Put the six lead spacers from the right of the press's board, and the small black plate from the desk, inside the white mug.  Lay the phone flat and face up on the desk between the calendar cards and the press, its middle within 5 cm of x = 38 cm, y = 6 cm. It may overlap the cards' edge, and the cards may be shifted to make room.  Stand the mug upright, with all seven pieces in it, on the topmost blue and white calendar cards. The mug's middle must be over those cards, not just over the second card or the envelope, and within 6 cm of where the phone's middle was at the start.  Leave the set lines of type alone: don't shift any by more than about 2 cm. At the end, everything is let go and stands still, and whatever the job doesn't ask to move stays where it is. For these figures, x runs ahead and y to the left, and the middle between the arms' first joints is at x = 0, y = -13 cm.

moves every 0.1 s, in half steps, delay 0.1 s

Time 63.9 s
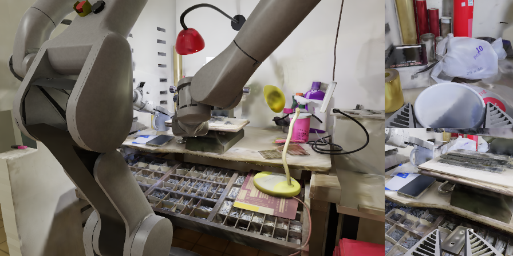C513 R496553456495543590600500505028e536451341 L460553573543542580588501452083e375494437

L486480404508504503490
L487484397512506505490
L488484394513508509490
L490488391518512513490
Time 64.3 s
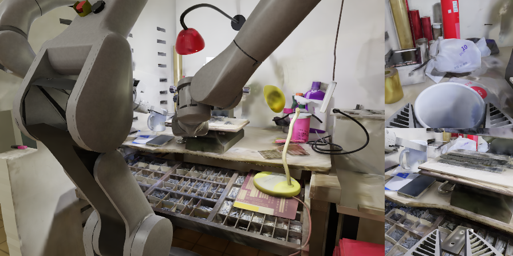C513 R496553456495543590600500505028e536451341 L458549554544538581586508449083e369483424

L490494386523516515490
L491504388524520517490
L491506393525522519490
L491506397525522519490
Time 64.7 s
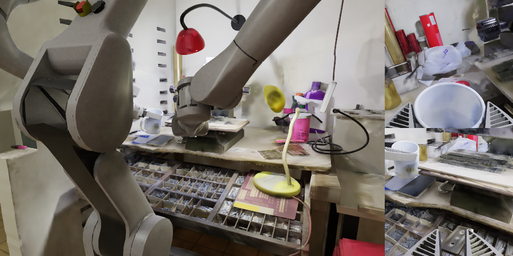C513 R496553456495543590600500505028e536451341 L455548533550530581577527443083e362472418

L493506396525522519490
L505508397524522517490e492482493
L516510398523524515490e497490495
L539512403520528513490
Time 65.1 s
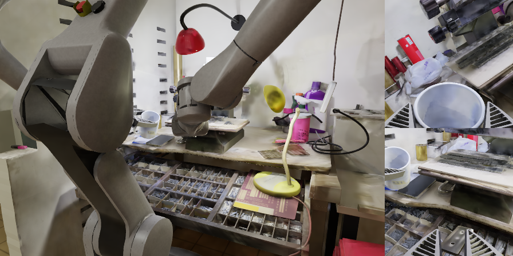C513 R496553456495543590600500505028e536451341 L455550513559523577562549439083e359467417

L560516405519530511490
L579516416515532508490
L589518427513534507490
L589514436516536505490
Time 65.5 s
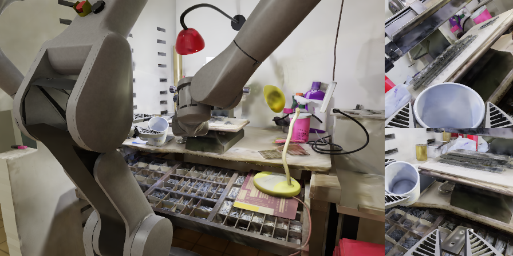C513 R496553456495543590600500505028e536451341 L468554494574520565543561433083e359470420

L586514439518534505490
L581510448520532504490
L578508455523532502490
L573512459525532501490
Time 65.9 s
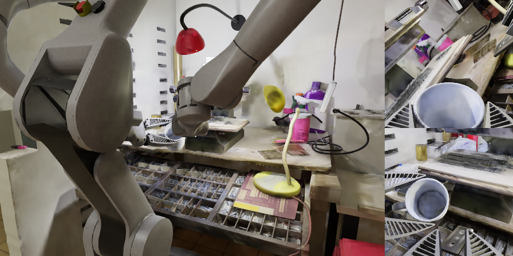C513 R496553456495543590600500505028e536451341 L485558480587516547523571434083e361478426

L573514459525532501490
L575512458524530499490
L575512458524530499490
L540508491513518500490
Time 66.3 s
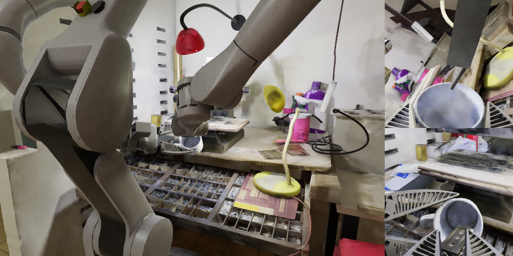C513 R496553456495543590600500505028e536451341 L500562470595511528507582443083e365487435

L506500526504504500490
L496498520
L502494504
L504494498
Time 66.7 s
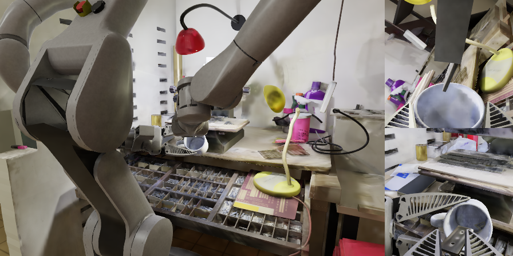C513 R496553456495543590600500505028e536451341 L502564472597511524504584446083e367490440

L502494499
L502494499
L502494499
L502494499
L503496501
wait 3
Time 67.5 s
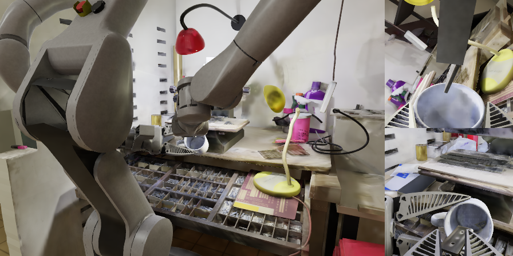C513 R496553456495543590600500505028e536452341 L502563472597510524504584446083e367490440

hold
R507512514
R512524530
R517530538
R513530540
R511528539
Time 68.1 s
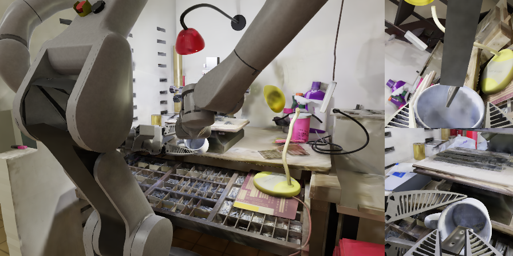C513 R498557461495542590600500505027e535456342 L502563472597510524504584446083e367490440

R510528542
R510528542
R510528542
R505518524
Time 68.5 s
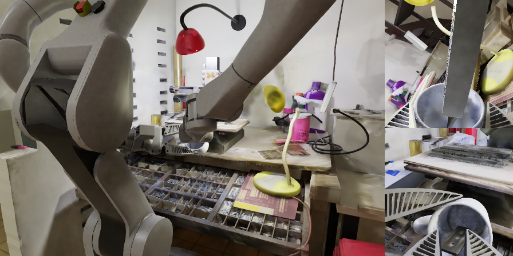C513 R500562469495542590600500505027e533462344 L503563472597510524504584446083e367490440

R502508508
R497504499
R497504499
R497504499
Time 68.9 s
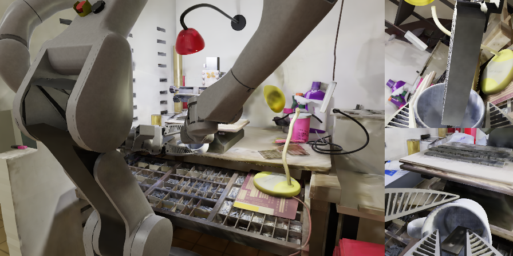C513 R501563472496542591600499505027e533464345 L503563472597510524504584446083e367490440

R497502499
hold
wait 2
R500502500500498500514
R500500500500498500507
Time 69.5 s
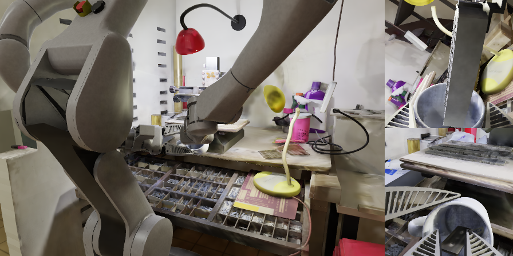C513 R501564471495543590600500505029e533464345 L503563472597510524504584446083e367490440

hold
hold
hold
hold
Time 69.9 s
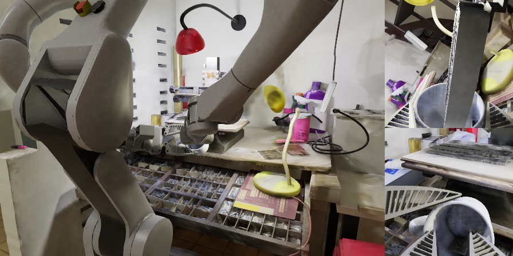C513 R501564471495543590600500506035e533464345 L503563472597510524504584446083e367490440

R499480476
R496462451
R524446459504504500500
R558436478507508501500
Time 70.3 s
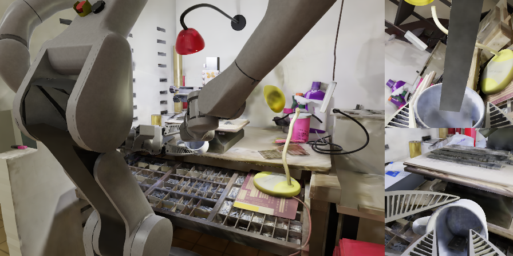C513 R502558467496542591600499505035e536459344 L503563472597510524504584446083e367490440

R572442500508508503500
R570452510510506502500
R569468526512502501492
R568484533512498501492
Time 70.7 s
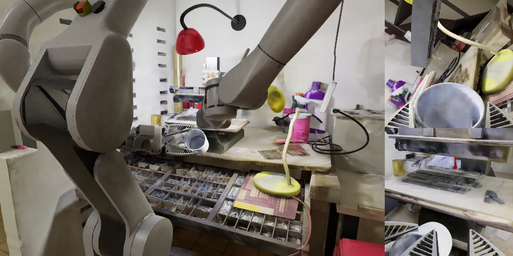C513 R517547468501535594600500499032e545452346 L503563472597510524504584446083e367490440

R570492546513494498491
R572496551513492498494
R576496554515490499491e508536521
R580496556515490499494e498544519
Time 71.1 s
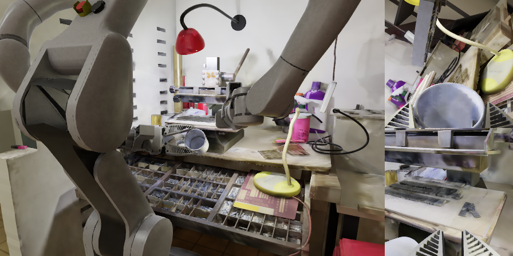C513 R531547476497528596600501503019e550456350 L503563472597510524504584446083e367490440

R555502533510498497500
R527504513
R505504502
hold
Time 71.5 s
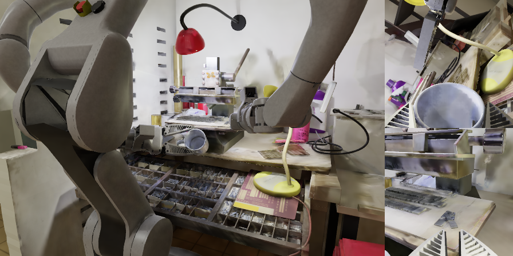C513 R540547482495523597600500505014e549462352 L503563472597510524504584446083e367490440

hold
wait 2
R491498531504492500500
R485494563510486502500
R501494582513488500500
